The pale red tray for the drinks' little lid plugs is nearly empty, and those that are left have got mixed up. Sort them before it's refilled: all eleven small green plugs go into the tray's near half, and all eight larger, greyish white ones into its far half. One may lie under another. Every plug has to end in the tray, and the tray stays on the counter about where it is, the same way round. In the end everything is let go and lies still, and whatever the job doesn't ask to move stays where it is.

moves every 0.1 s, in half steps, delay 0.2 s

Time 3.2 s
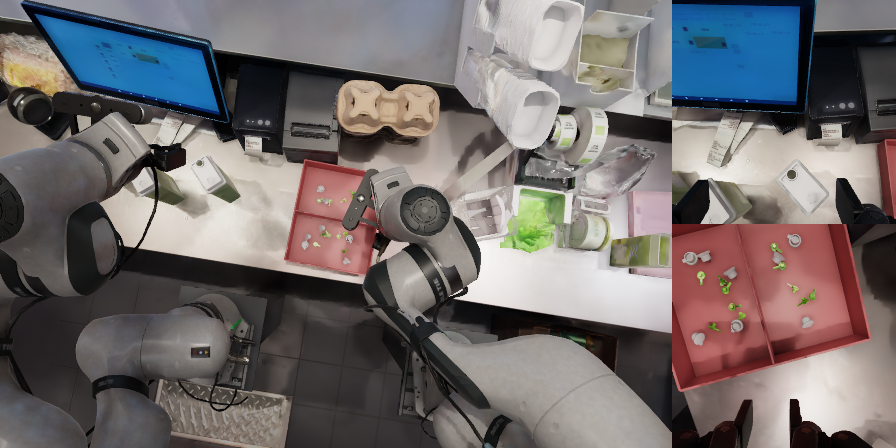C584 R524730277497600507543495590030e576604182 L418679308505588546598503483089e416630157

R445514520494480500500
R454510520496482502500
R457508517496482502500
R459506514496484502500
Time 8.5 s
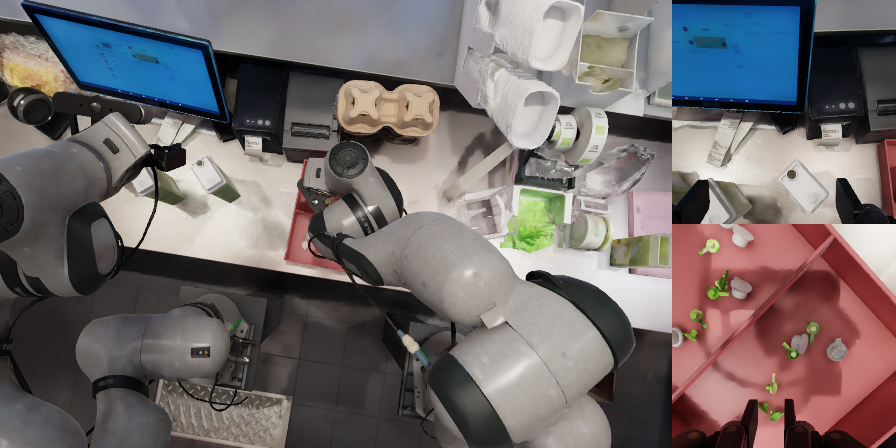C584 R504761297500600500445500583023e548613226 L418679308505588546598503483089e416630157

R503498497
R501496499
R501496499
R501496499
R501496499
R500516500
R500534500
R500546500
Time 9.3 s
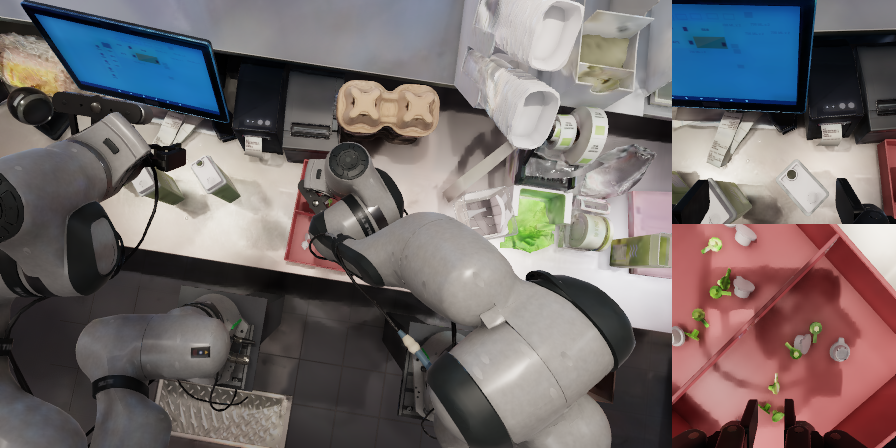C584 R504762297500600500444500583023e548613226 L418679308505588546598503483089e416630157

R499552501
R497546503
R496540504
R495534506
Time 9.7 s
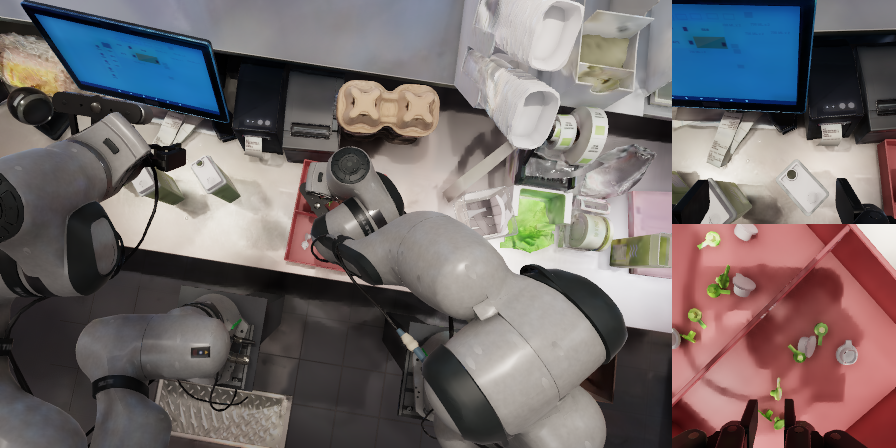C584 R505767296500600500444500583023e546614228 L418679308505588546598503483089e416630157

R495532506
R495530509
R495528509
R495526509
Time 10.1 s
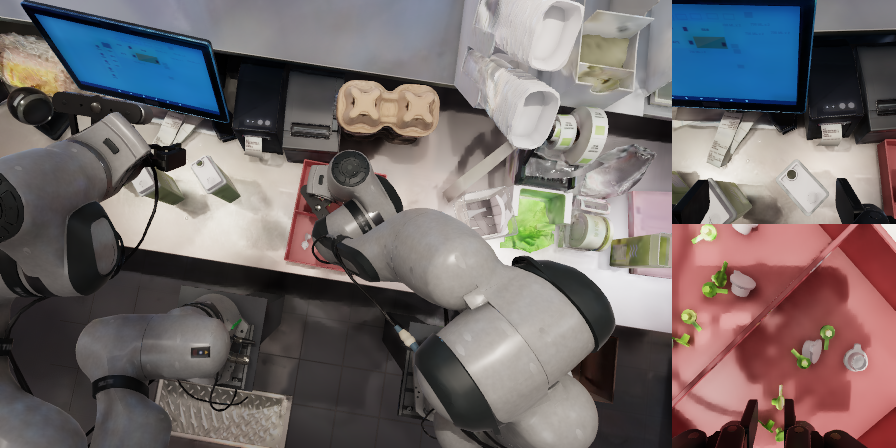C584 R505770296500600500444500583023e545616231 L418679308505588546598503483089e416630157

R495526509
R493522510
R492518509
R492514509
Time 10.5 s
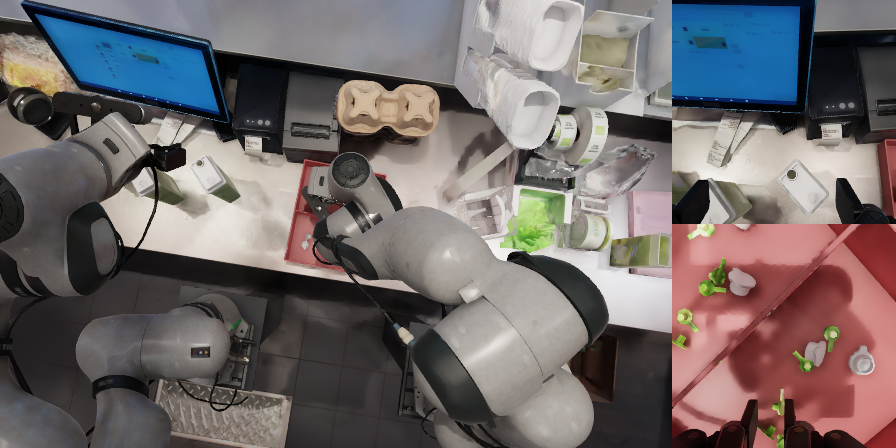C584 R505772296500600500444500583023e544617232 L418679308505588546598503483089e416630157

R492512512
R492512512
R492512512
R493512510
R496510507
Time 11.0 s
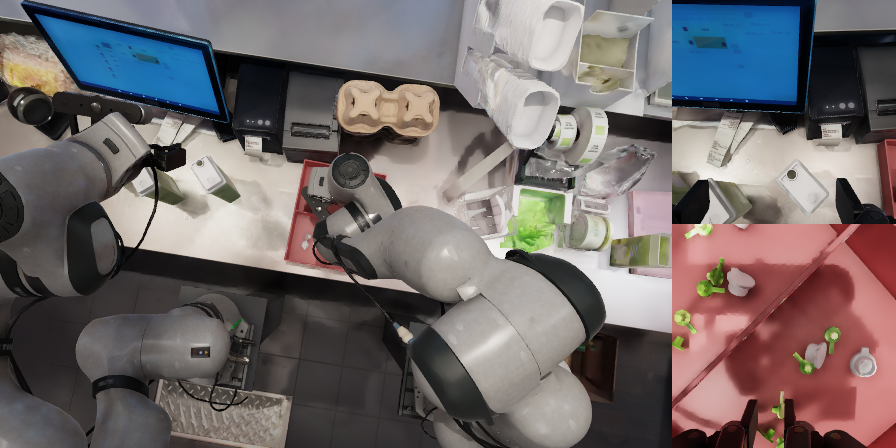C584 R505773296500600500444500583023e544618232 L418679308505588546598503483089e416630157

R497506506
hold
hold
R500496497
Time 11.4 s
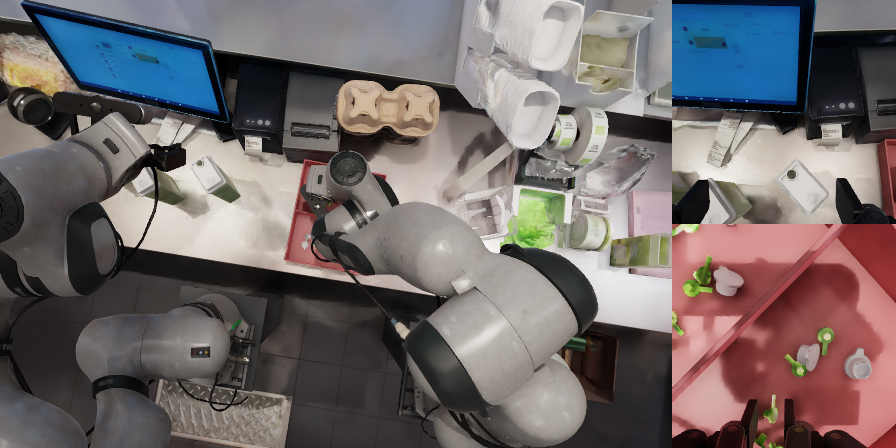C584 R504774297500600500445500583023e543619234 L418679308505588546598503483089e416630157

R501496496
R501496496
R503496497
R503496497
R503496497
R503496497
R503496497
R503496497500500500478
R503498497500500500478
R503498497500500500481
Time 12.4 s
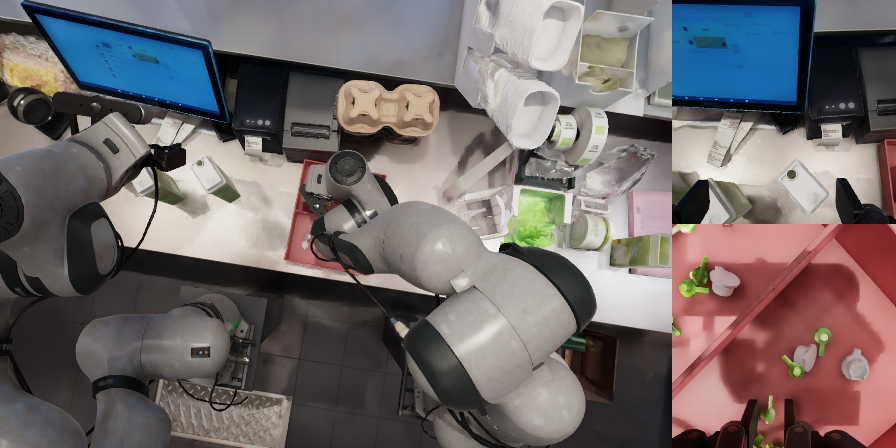C584 R504774297500600500445500583021e543619234 L418679308505588546598503483089e416630157

R503498497500500500490
R501498496500500500492
R501498496500500500492
R501500496500500500492
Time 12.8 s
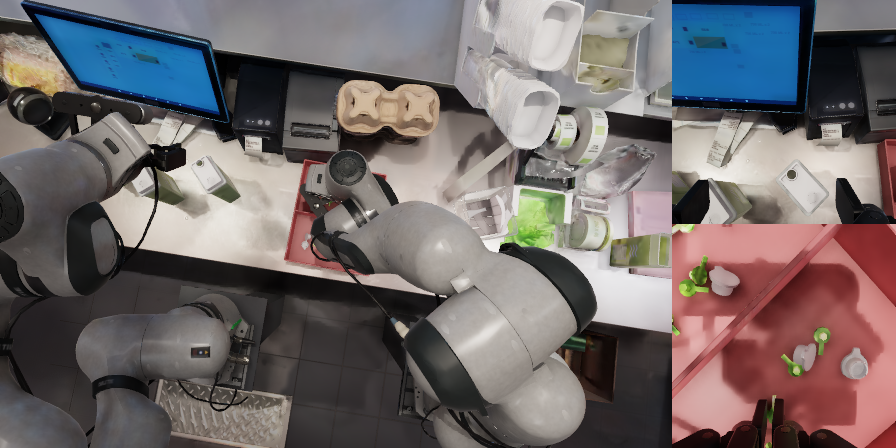C584 R504774297500600500445500583009e543619234 L418679308505588546598503483089e416630157

R501500496
hold
hold
hold
hold
